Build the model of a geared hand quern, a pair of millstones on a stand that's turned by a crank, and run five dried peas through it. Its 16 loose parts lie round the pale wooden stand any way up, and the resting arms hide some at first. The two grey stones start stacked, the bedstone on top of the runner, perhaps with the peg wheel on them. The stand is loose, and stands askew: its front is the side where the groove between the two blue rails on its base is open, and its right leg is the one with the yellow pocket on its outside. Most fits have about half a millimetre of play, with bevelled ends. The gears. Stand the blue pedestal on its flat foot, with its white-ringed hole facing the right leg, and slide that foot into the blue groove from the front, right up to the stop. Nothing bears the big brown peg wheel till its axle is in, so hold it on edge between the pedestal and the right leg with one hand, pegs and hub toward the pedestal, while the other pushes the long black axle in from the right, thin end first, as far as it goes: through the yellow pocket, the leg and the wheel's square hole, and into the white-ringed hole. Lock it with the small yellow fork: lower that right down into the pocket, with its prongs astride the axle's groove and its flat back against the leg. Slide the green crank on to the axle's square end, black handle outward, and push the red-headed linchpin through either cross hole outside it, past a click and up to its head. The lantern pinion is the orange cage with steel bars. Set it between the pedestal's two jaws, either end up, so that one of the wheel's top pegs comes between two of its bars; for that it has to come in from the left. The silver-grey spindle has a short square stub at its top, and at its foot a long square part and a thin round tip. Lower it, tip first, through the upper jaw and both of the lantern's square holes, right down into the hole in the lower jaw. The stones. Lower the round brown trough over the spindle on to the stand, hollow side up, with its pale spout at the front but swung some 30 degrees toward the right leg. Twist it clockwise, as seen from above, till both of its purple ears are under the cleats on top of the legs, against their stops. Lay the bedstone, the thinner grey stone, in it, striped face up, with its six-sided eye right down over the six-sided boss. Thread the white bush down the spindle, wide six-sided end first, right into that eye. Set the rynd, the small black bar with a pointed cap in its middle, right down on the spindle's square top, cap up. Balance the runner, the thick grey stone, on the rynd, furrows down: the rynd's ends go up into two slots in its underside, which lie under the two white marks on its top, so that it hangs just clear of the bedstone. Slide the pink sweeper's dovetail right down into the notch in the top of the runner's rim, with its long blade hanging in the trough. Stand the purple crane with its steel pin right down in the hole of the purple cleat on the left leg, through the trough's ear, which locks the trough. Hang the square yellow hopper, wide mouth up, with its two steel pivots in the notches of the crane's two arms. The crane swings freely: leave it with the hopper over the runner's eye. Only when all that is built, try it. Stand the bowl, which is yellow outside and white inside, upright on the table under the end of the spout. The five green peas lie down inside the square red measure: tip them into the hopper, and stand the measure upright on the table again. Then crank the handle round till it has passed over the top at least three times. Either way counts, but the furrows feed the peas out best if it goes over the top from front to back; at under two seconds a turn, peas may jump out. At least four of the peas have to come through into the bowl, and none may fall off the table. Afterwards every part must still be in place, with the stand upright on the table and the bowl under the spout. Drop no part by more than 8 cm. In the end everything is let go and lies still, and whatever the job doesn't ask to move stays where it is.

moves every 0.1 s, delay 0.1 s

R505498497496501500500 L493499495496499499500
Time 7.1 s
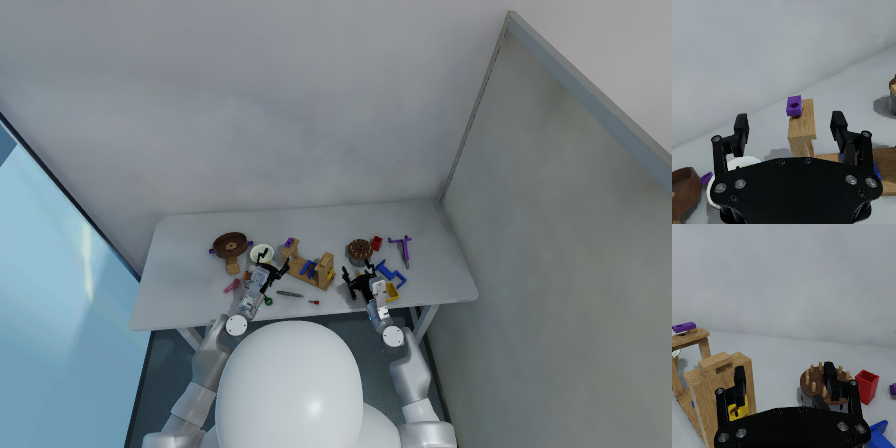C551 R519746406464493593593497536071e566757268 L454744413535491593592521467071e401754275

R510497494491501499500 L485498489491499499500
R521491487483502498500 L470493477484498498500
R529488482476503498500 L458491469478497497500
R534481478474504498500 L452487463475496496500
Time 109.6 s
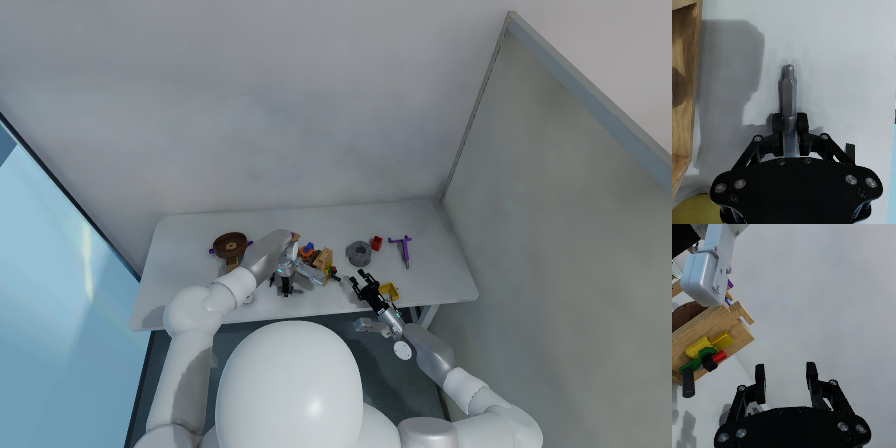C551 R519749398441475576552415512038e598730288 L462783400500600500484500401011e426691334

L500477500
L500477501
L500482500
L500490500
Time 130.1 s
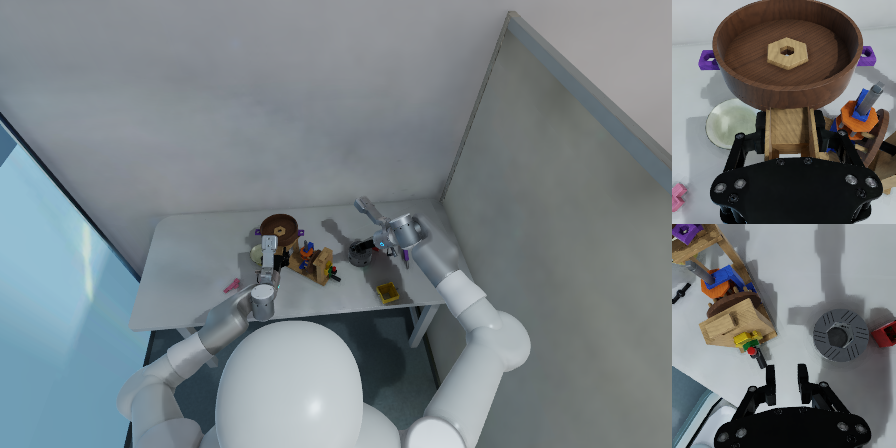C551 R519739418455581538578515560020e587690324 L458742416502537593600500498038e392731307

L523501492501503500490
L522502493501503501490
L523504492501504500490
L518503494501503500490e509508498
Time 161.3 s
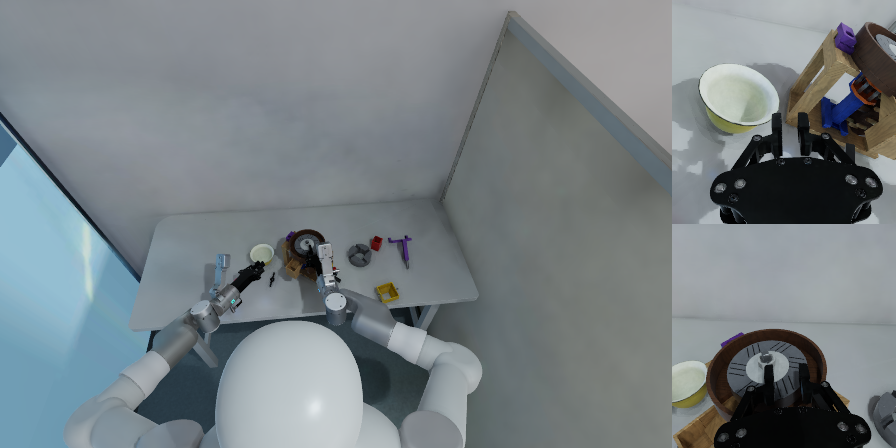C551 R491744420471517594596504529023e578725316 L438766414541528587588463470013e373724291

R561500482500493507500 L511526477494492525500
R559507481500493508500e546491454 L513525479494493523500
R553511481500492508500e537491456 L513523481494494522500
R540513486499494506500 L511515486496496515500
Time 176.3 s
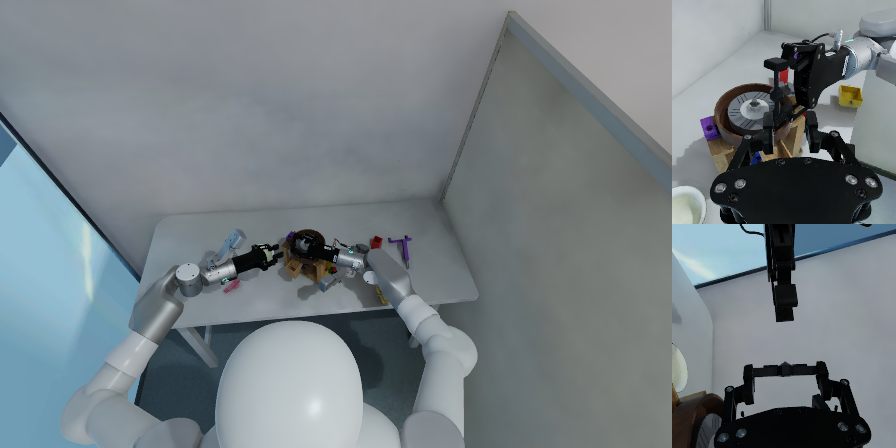C551 R469725412406479528527406521057e568720326 L460722402584517551553492416026e371716295

R493494489484500524490
R494495491488500518490
R495498493492500512490
R498498498496500506490
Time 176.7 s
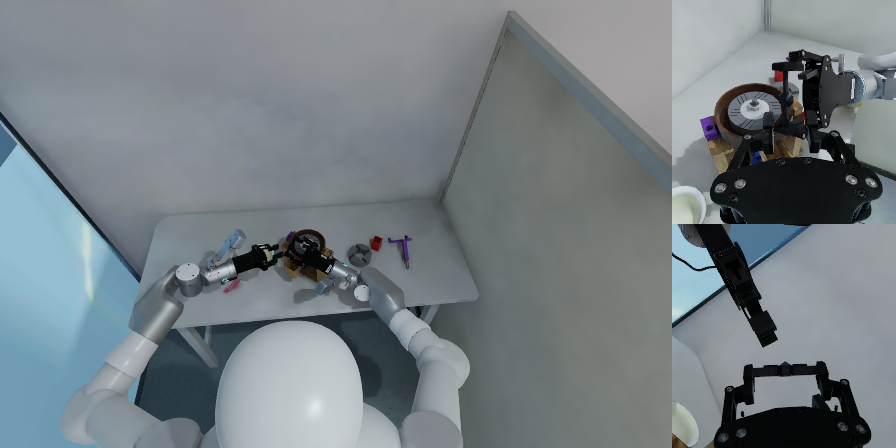C551 R467724408414461534550422538057e565727323 L460722402584517551553492416026e371716295

hold
hold
hold
hold
hold
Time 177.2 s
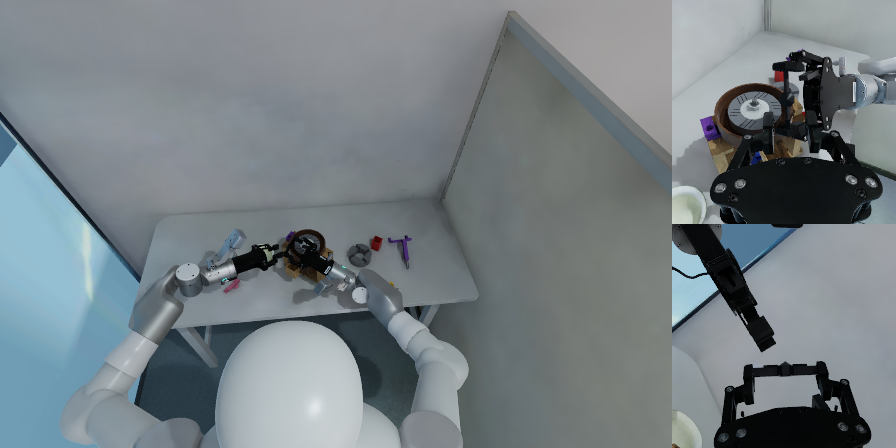C551 R466723408415461534551423538057e565728322 L460722402584517551553492416026e372716296

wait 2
L503500502
L506500504
L510500505
L511500505499501500500
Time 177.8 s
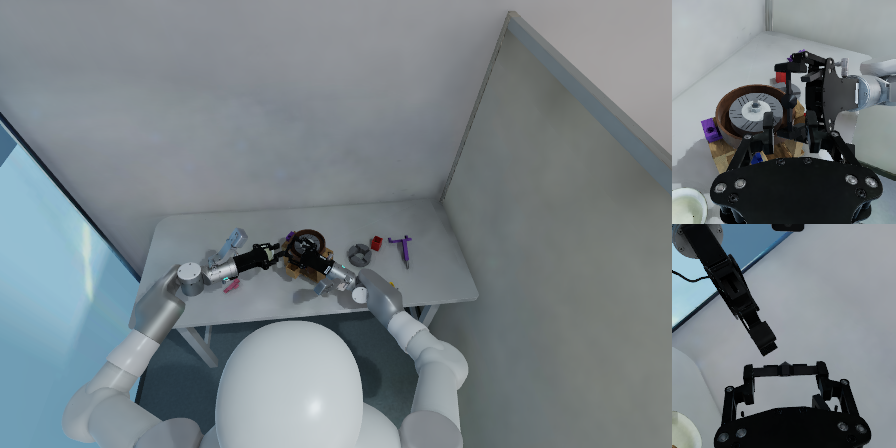C551 R466723408415461534551423538057e565728322 L461722403584517552553493416026e373717297

L510500505
L507499503
L506500502
L507501503
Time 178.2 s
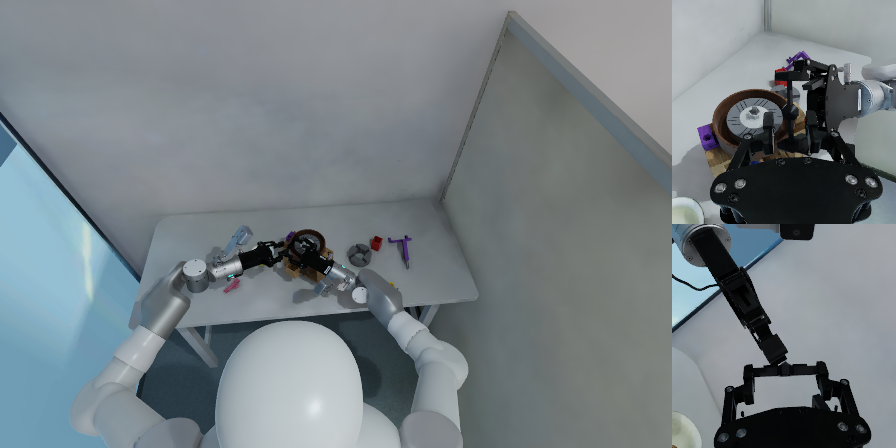C551 R466723408415461534551423538057e565728322 L464722405584518551553492415026e375717299

L508501503
L506501502
L504500501
L504500501
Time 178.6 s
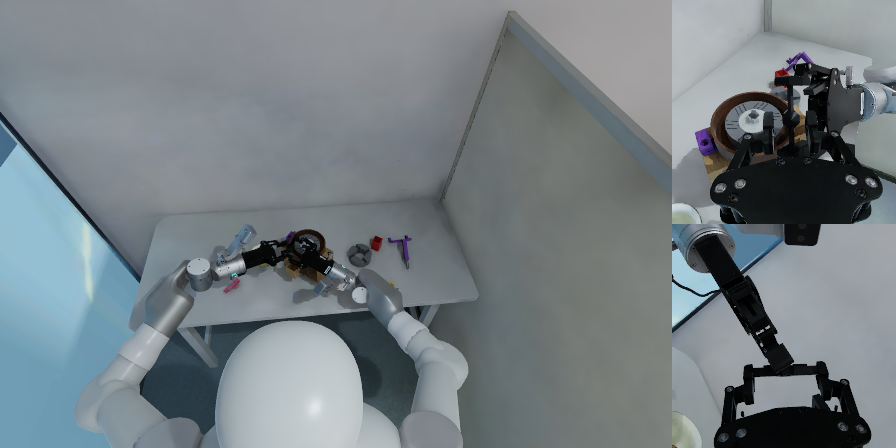C551 R466723408415461534551423538057e565728322 L466723406584518551553492415026e376718301

L503500501500500500474
L502500500500500500474
L501500500500500500485
L500500500500500500487
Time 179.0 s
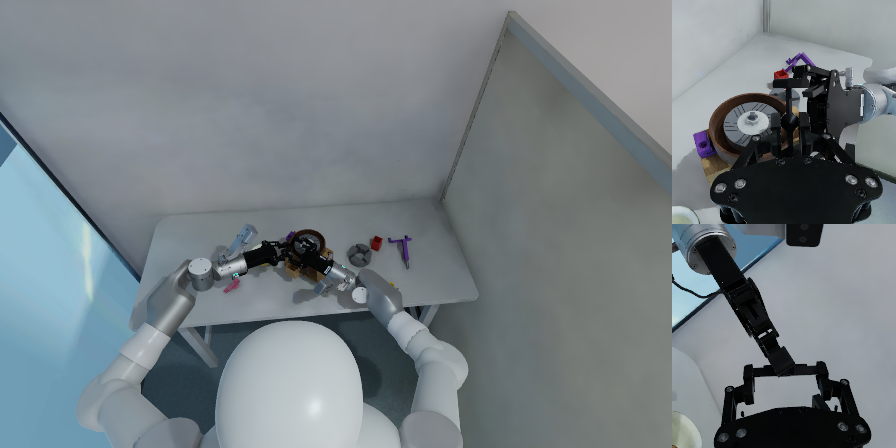C551 R466723408415461534551423538057e565728322 L466723406584518551553492415014e376718301

L500500500500500500487
L500500500500500500487
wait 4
R500500499501500500514
R500500499501500500508
R500500500500500500506
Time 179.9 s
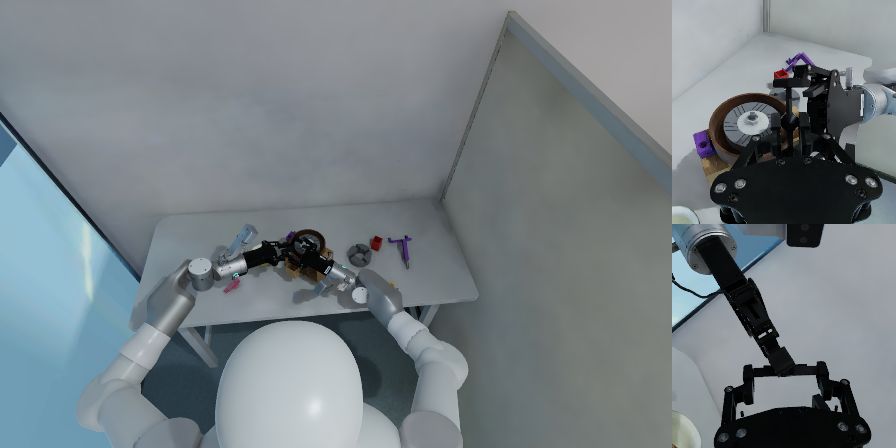C551 R466723408415460533551423538065e565728322 L466723406584518551553492415014e376718301

hold
hold
hold
R503501499
R506502498
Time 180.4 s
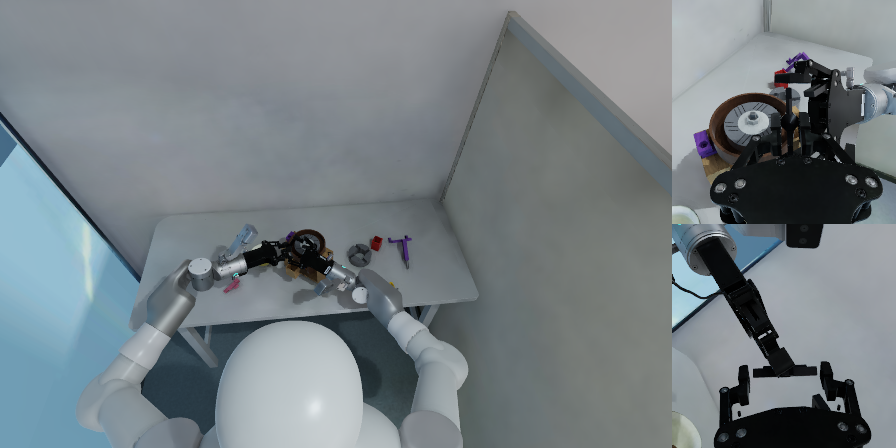C551 R467723408415460534551423538065e566728322 L466723406584518551553492415014e376718301

R516506496499500499500
R524509495498500498500
R536514500494501494500 L503503504497500504490
R544516504491502490500 L505506508495500509490
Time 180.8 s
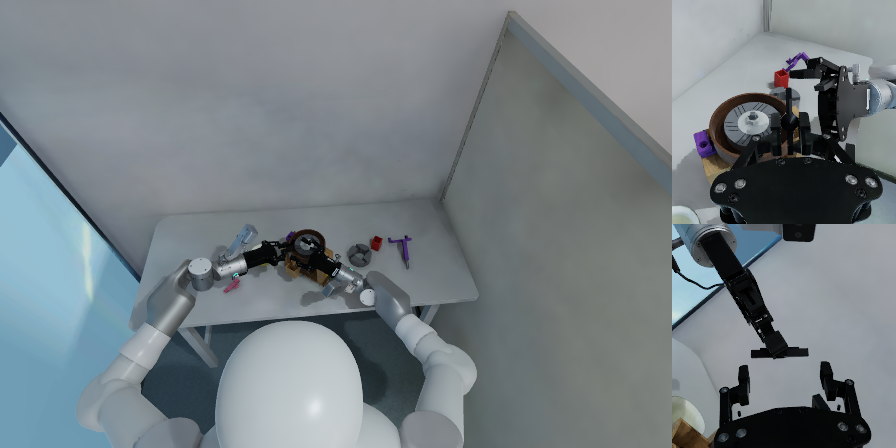C551 R479728408413468537546422542065e575725319 L467725407583523550553491416014e378716305

R552516511488503485500 L511510516492499517490
R554514515486502483500 L515515522489498524490
R556513516487503482500 L520513525488499527490
R555514516487503482500 L521513527487500528490
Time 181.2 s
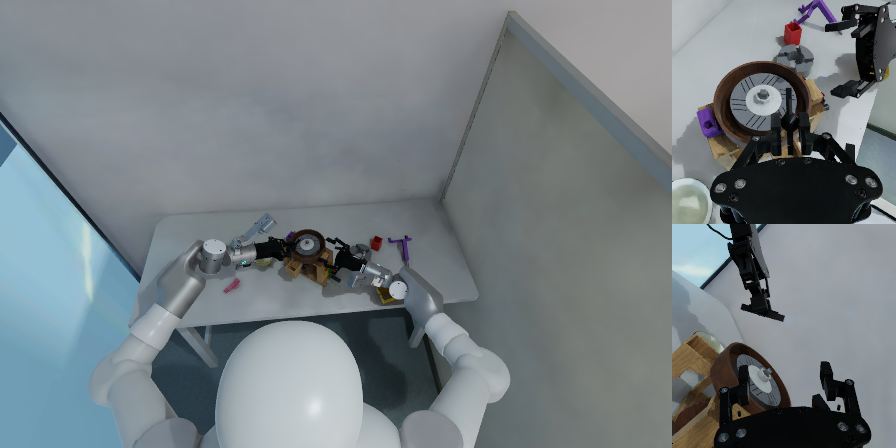C551 R501736414410499544528423557065e588717315 L471734416567560544558494419014e390705318

R553512515487503484500 L521512527488500528490
R551511517488503484500e508485499 L520512526489499527490
R538508513492502488500e503491501 L516507519492499520490
R526501510495502494500 L511504513495499514490
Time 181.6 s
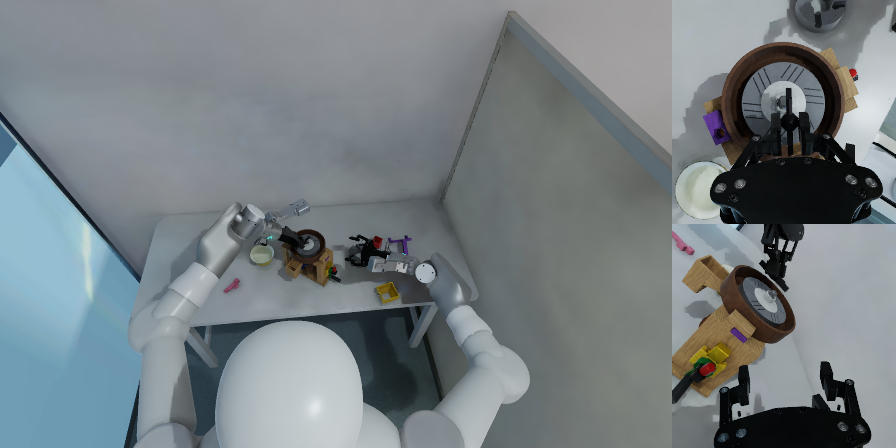C551 R518741420413524544515428568065e592711314 L477739425543584532560500420014e410692331

R513501505497501497500 L504502508498499507490
R505500502 L503500503
hold
hold
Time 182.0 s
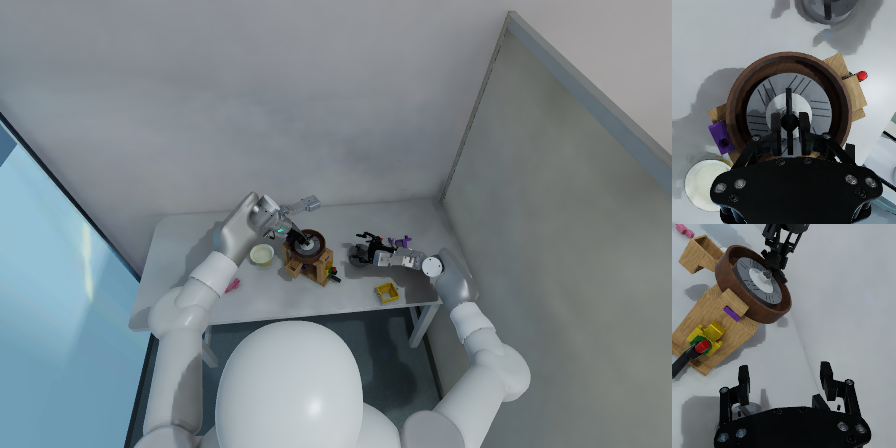C551 R520741421414526545514429569065e592710315 L478740426540586531560501420014e419688334

hold
L500500500500502501490
L500501500501503501490
L500503500502503501490
L500506499501503501490
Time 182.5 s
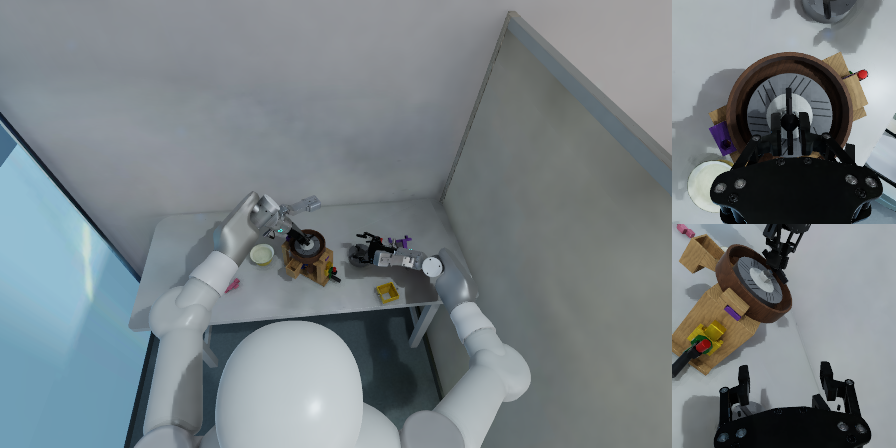C551 R520741421414526545514429569065e593710315 L478741426540586531557503418014e419688334

L499508499
L500508499
L500507500
L500505500
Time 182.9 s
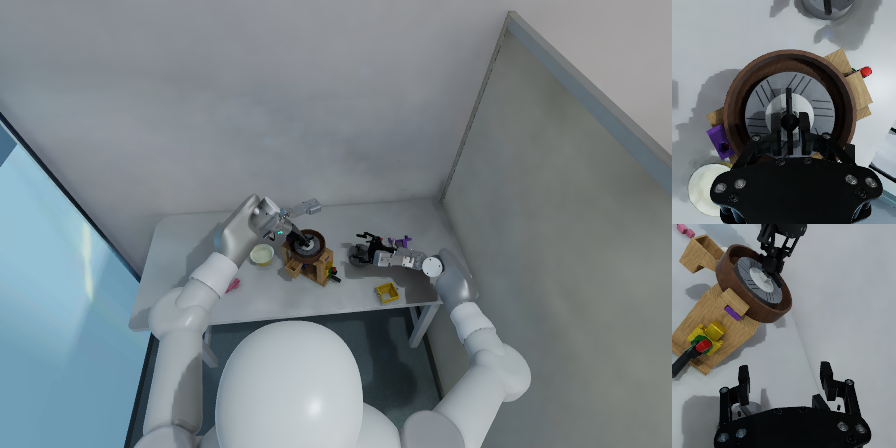C551 R520741421414526545514429569065e593710315 L478743426540586531557503418014e419689334

L500503499
hold
hold
hold
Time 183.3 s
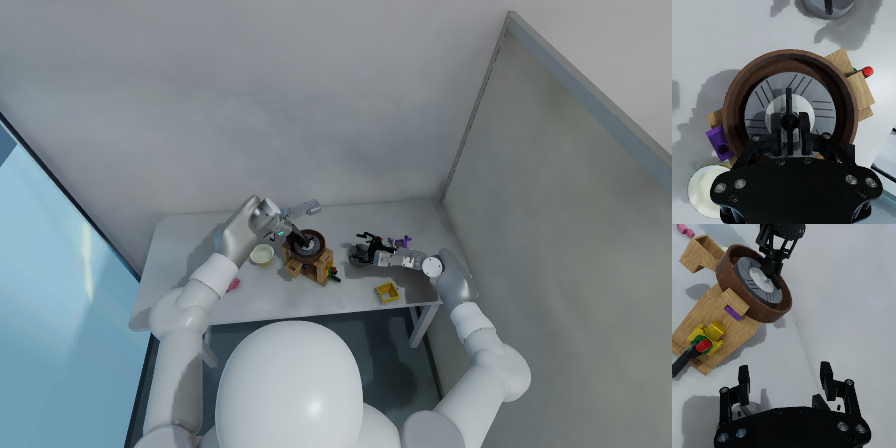C551 R520741421414526545514429569065e593710315 L478743426540586531557504418014e418689334

hold
L500501499500501500514
L500501499500501500508
L500501500500500500506
hold
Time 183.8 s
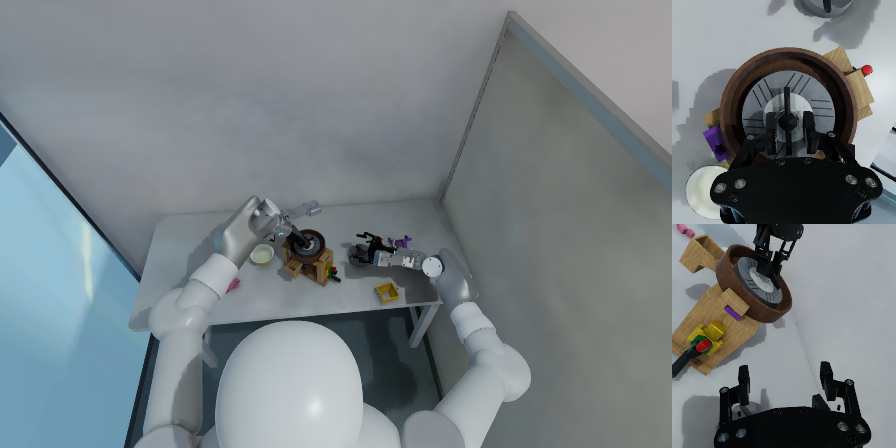C551 R520741421414526545514429569065e593710315 L478744426540586531556503417022e418689334

hold
hold
R501505502497503500476 L499497500
R502510503493505501476 L498495499
R503520504486508501485 L495489497
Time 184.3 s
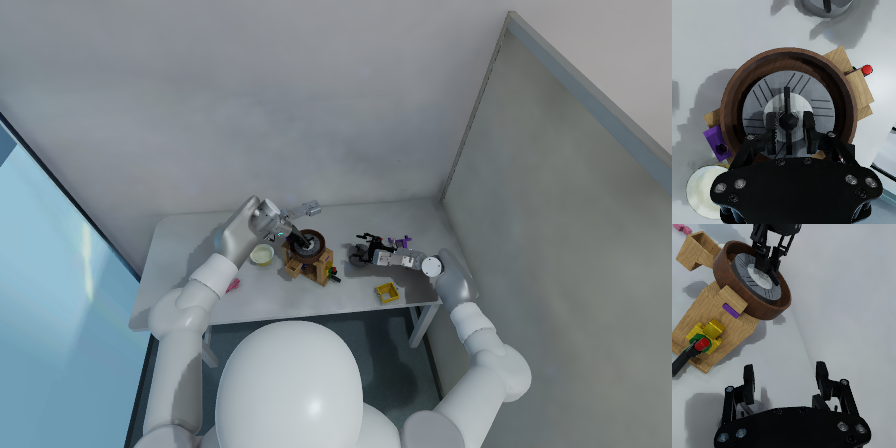C551 R521743423417529548519434573043e593710315 L477743425540586531556504417022e417688333

R505531506479512501500 L493485495
R504535506476514502500 L494486496
R503537506475515502500 L495489497
R503538507475515502500 L498494498
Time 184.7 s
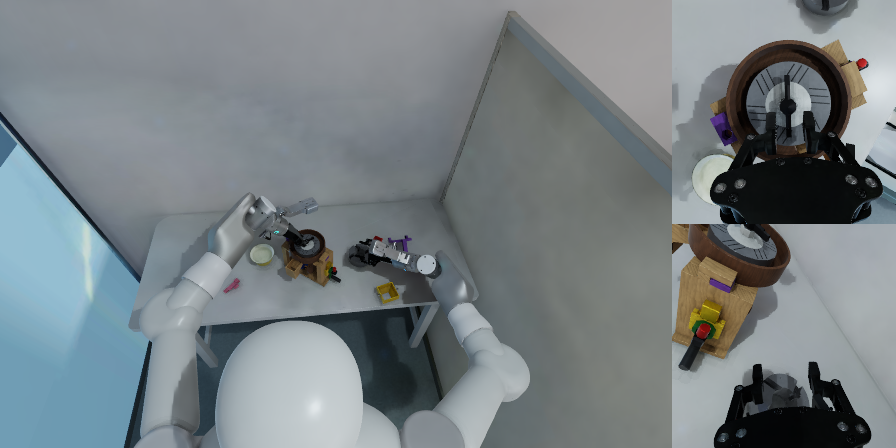C551 R523756425426543552535460584042e591711316 L475738424540586531556504417022e414687333

R504537508475515502500 L499497500
R505535508476514502500
R505531508478514502500
R504522506484510501500
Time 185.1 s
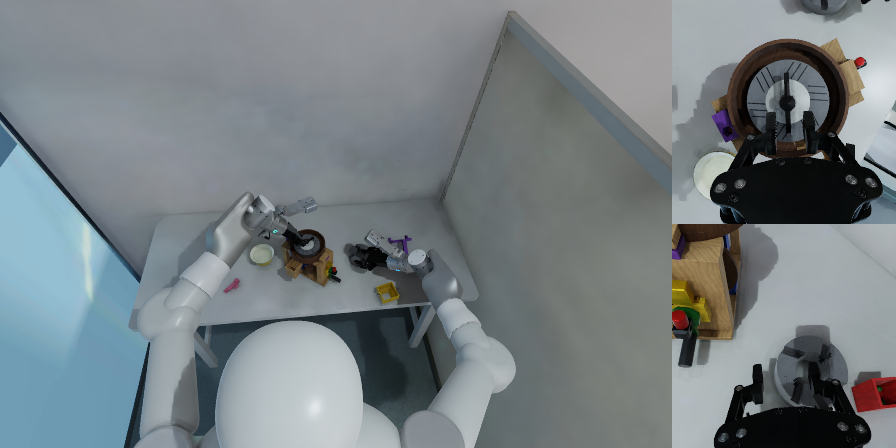C551 R526771428436560548555492583042e585712320 L475738424540586531556504417022e413687333

R502514504490506500500
R501506503496503500500
R500502501
hold
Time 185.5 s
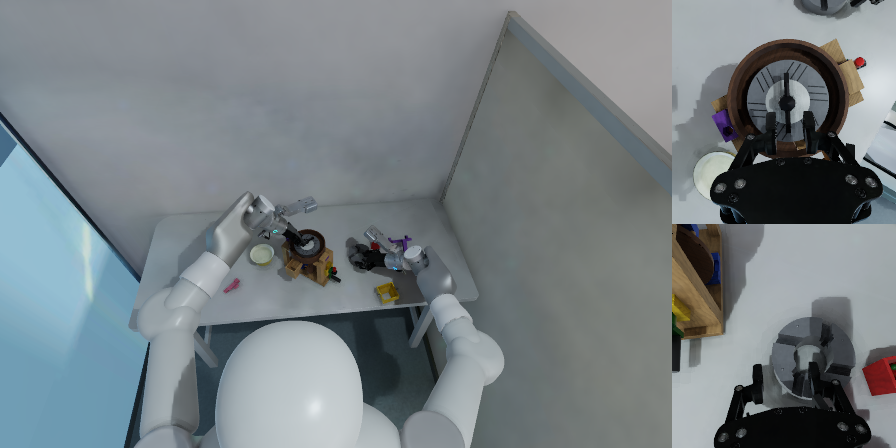C551 R526774429439564546559498581042e580713323 L475738424540586531556504417022e413687333

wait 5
R497502502
R495505503
R491508505
R490511506499500499500
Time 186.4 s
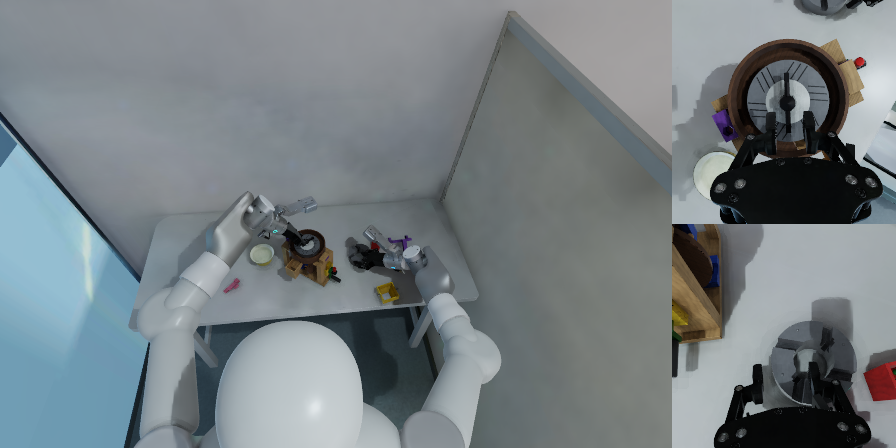C551 R524776431439564546559499581042e577713325 L475738424540586531556504417022e413687333

R490511505
R492509506
R496506505
R497503503
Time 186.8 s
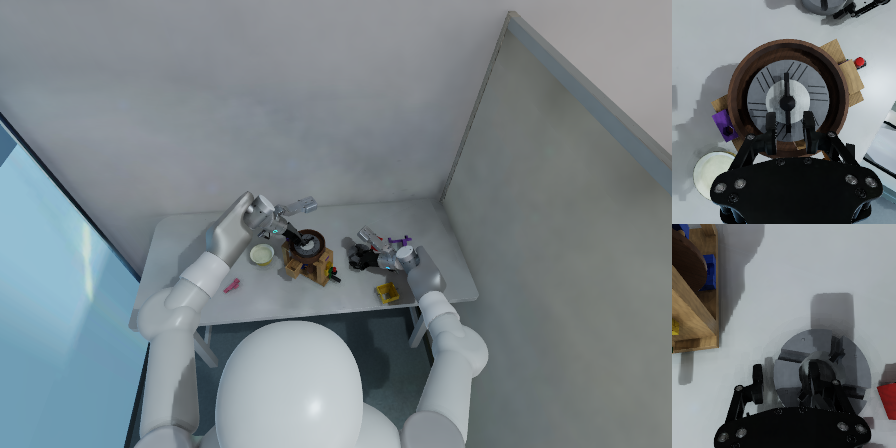C551 R520780433439565545559499581042e573714327 L475738424540586531556504417022e413687333

R500501501500500500460
R500500500500500500460
R501499501500500500471
R501500500500500500475
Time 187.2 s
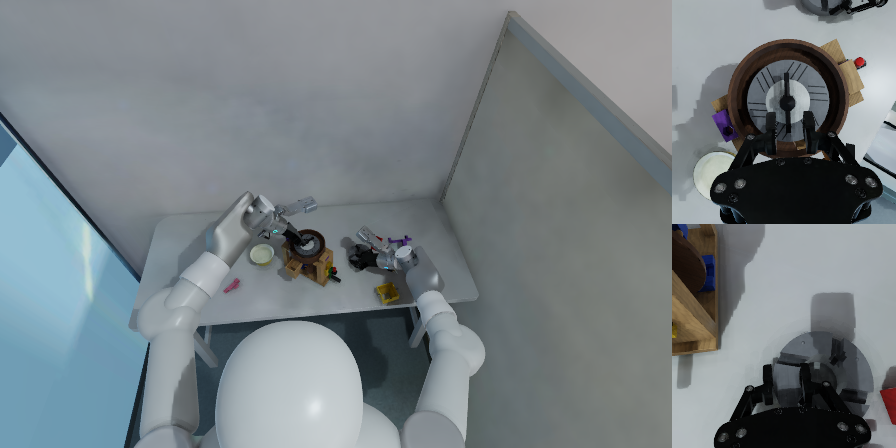C551 R520780433439565545559499581025e572714327 L475738424540586531556504417022e413687333

R501500500500500500475
R500500500500500500475
R500496500
R500493500
R500484501
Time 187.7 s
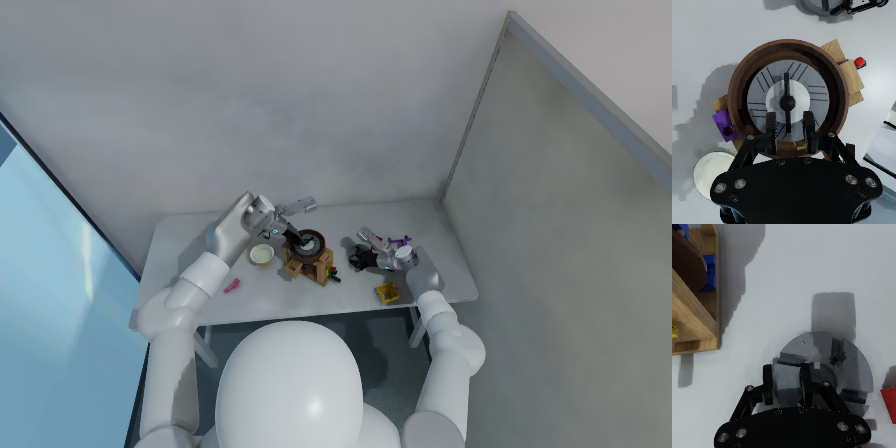C551 R520779432439565545559500581025e573714327 L475738424540586531556504417022e413687333

R500475502
R499474502
R499478502
R499488501
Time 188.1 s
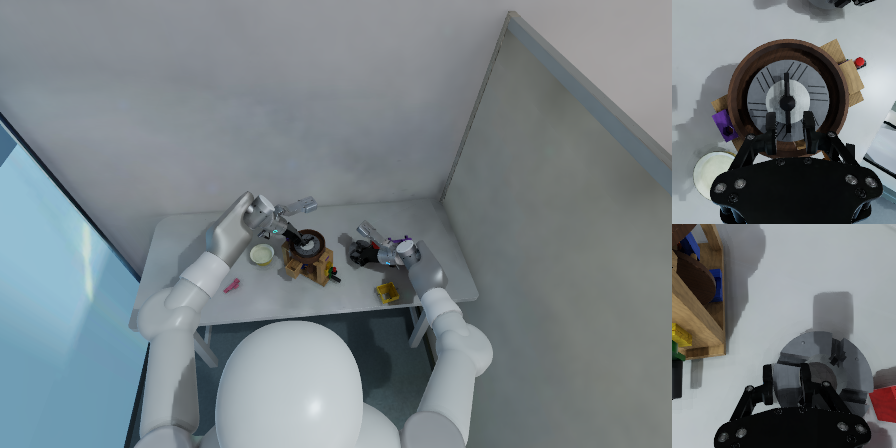C551 R520771433439565545559499581025e575711327 L475738424540586531556504417022e413687333

R499494502
R500497501
R500497501
R500497501
R500497501
R500498501
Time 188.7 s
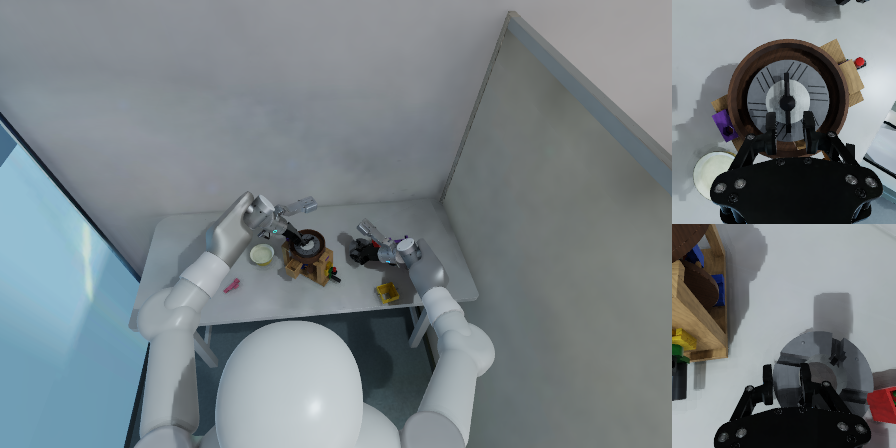C551 R520770433439565545559499581025e576711326 L475738424540586531556504417022e413687333

hold
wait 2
R497496498504499498490 L501495496499500495500
R495492495509498495490 L503489493498500491500
R490487489517496491490 L503479488495500482516
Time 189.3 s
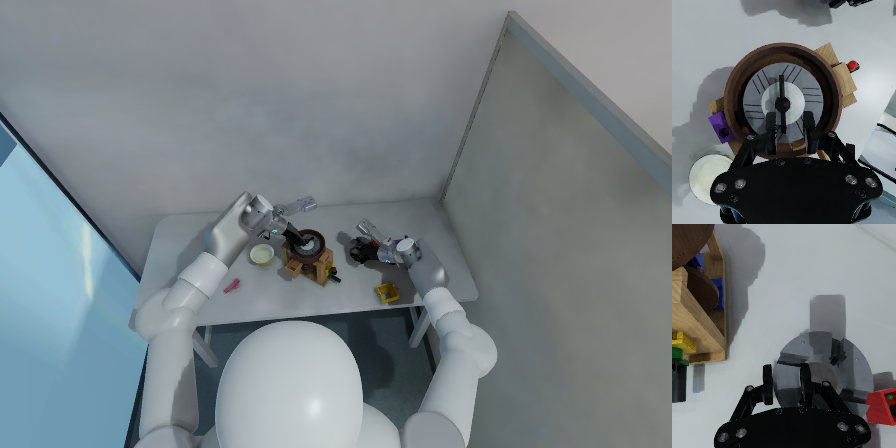C551 R520767433442563551558487581025e581711323 L476734421549582529556495417024e409688331

R486483486523494489490 L505470482492500475516
R482482482526493487490 L502468482491499473510
R482484482528493486490 L504468481491499472500
R482487482528493486490 L502477486494500479500
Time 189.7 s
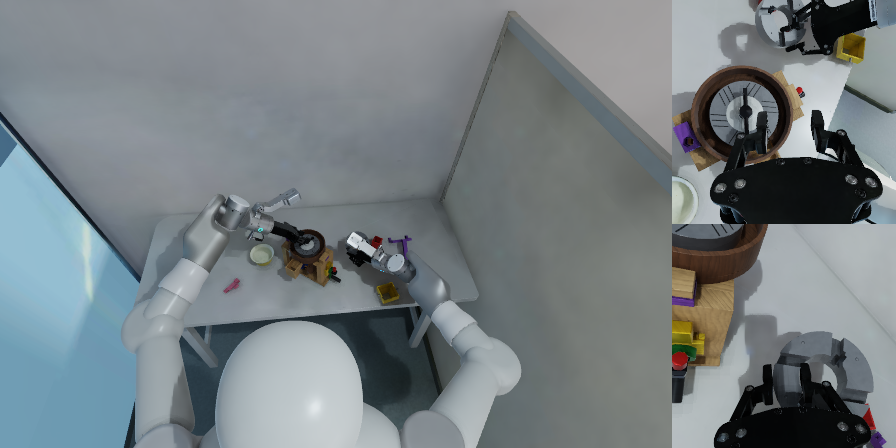C551 R514758428448548570545445571025e590711316 L479720414577560521549466420036e401693328

R483489483527494485490 L500486491496500487500
R484491484527494485490 L501493495498500494500
R484491486527494486490
R486493487527495486490
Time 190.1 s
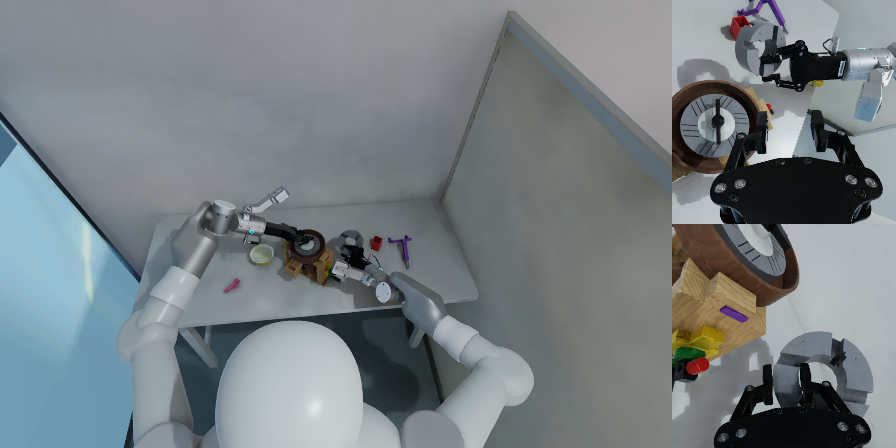C551 R509751423450525583525413542025e594713312 L479718412582554520546460421036e398696327

R486493488527495485490e498512496
R487494489526495485490e496512498 Le497494499
R487493490527495485490 Le497493499
R488493493527496485490 L499501501
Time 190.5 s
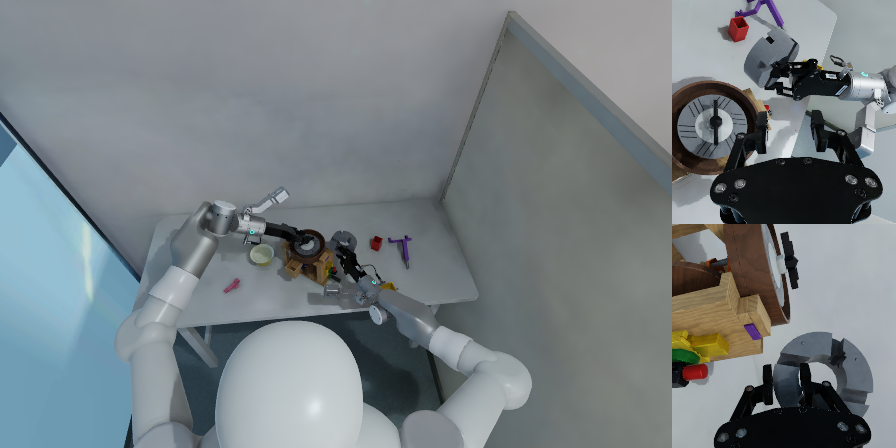C551 R505746420447503585505400507025e592716312 L479718412582554520546460421036e397695327

R488494493527496485490
R488492493527495484490
R488491494527495484490
R487487496528495485490
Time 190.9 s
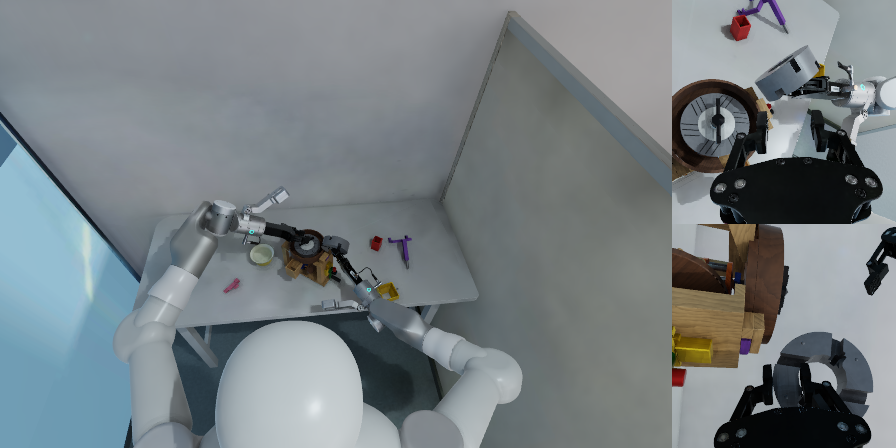C551 R500742416440480577485408465025e588718315 L479718412582554520546460421036e397695326

R486486496528495485490
R486484496528496485490
R485482496529495485490
R484481495527495486490
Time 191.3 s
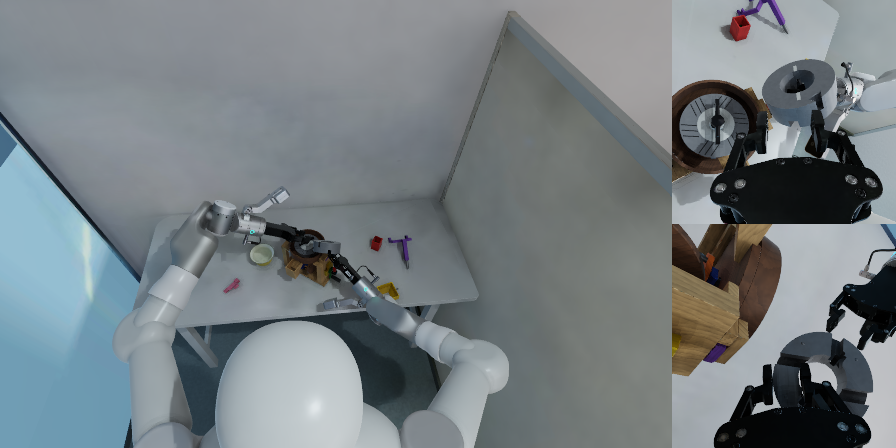C551 R493734414428463560473436428025e582718320 L479718412582554520546460421036e397694326

R484481496526496487490 Le497494499
R487485497519496490490e488500508 Le497493499
R491490498513498494490 L497501501
R498495500506499498490
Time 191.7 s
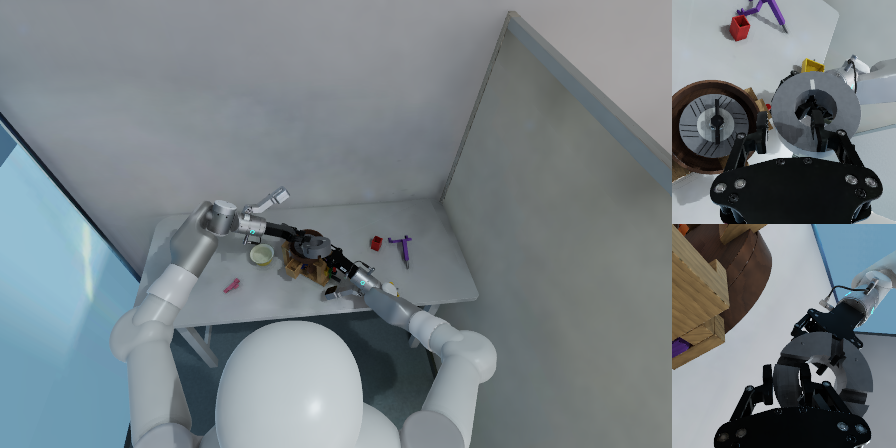C551 R488727412421458544470465411025e577717323 L479718412582554520546460420036e397693326

R498501499
R500502499
hold
R499501499
